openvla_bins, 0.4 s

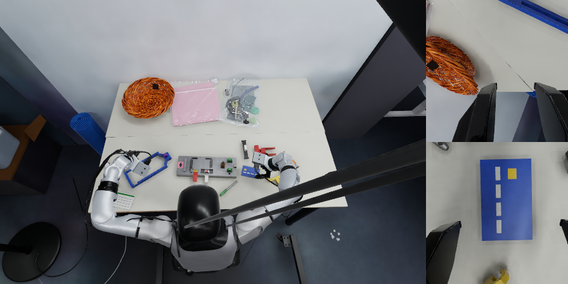R 211 129 1061, -46 33 82, 24 -85 47, 76. L -343 61 974, -8 -10 99, -58 81 3, 28. Camera 1046, -2 -49 -87

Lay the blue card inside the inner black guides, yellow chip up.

121 136 143 127 126 127 238 128 128 128 128 128 128 86
